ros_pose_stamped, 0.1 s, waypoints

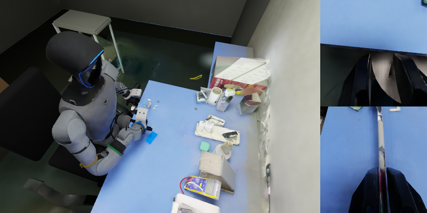R 146 109 34, -6 76 -65, 100 8 1, 8. L 52 241 -30, 58 8 -81, 14 -99 0, 20. Camera 341 -273 782, -16 54 -82, 96 29 1
right_pose: {position: {x: 0.1457, y: 0.1089, z: 0.0344}, orientation: {x: -0.615, y: -0.667, z: -0.287, w: 0.306}}
right_gripper: {position: 0.0079}
left_pose: {position: {x: 0.0516, y: 0.2408, z: -0.0304}, orientation: {x: -0.950, y: -0.065, z: -0.304, w: 0.022}}
left_gripper: {position: 0.0203}

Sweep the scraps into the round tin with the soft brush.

right_pose: {position: {x: 0.1451, y: 0.1091, z: 0.0342}, orientation: {x: -0.616, y: -0.666, z: -0.288, w: 0.307}}
right_gripper: {position: 0.0000}
left_pose: {position: {x: 0.0528, y: 0.2380, z: -0.0305}, orientation: {x: -0.950, y: -0.067, z: -0.306, w: 0.016}}
left_gripper: {position: 0.0000}
